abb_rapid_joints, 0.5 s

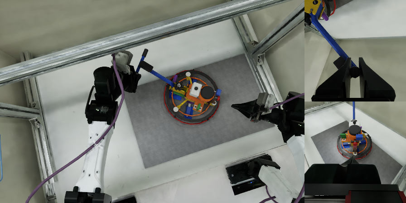R joints -29 67 36 -25 -71 -54, 272 -280 156, 61 75 -27, 77 -63 1, 0. L joints -20 113 95 -15 26 -4, 488 57 201, 58 -66 -48, 61 74 -29, 16. Camera 233 70 956, 18 -5 -98, -28 -96 0
T_ROB_R: MoveAbsJ [-28.6,67.4,35.8,-24.7,-71.4,-54.3], vmax, fine, tool0;
T_ROB_R: g_MoveTo 0.0;
T_ROB_L: MoveAbsJ [-19.6,113.1,94.6,-14.6,25.7,-3.6], vmax, fine, tool0;
T_ROB_L: g_MoveTo 15.8;

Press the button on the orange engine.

T_ROB_L: MoveAbsJ [-19.6,113.5,94.8,-14.9,26.2,-3.6], vmax, fine, tool0;
T_ROB_L: g_MoveTo 0.4;
